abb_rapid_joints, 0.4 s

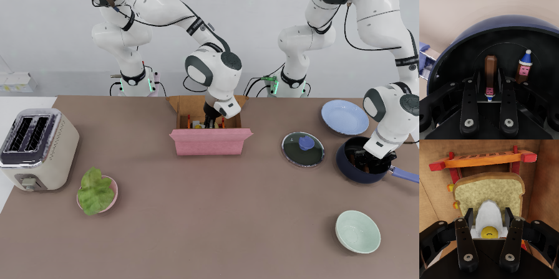R joints 11 15 36 -115 -19 116 -30, 403 -34 65, -1 -21 -98, 100 -4 0, 51. L joints 5 12 8 -125 7 138 18, 538 587 21, 1 12 -99, -12 -99 -12, 32. Camera 1052 -32 900, -58 1 -81, 0 100 2
T_ROB_R: MoveAbsJ [10.8,15.1,35.8,-114.6,-18.6,116.5,-29.8], vmax, fine, tool0;
T_ROB_R: g_MoveTo 51.1;
T_ROB_L: MoveAbsJ [4.8,11.9,8.0,-124.7,6.6,138.4,17.9], vmax, fine, tool0;
T_ROB_L: g_MoveTo 32.2;

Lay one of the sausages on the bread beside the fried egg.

T_ROB_R: MoveAbsJ [10.7,14.3,35.8,-115.1,-18.4,116.5,-30.0], vmax, fine, tool0;
T_ROB_L: MoveAbsJ [4.9,11.2,7.9,-125.6,6.4,139.0,18.0], vmax, fine, tool0;
T_ROB_L: g_MoveTo 31.9;
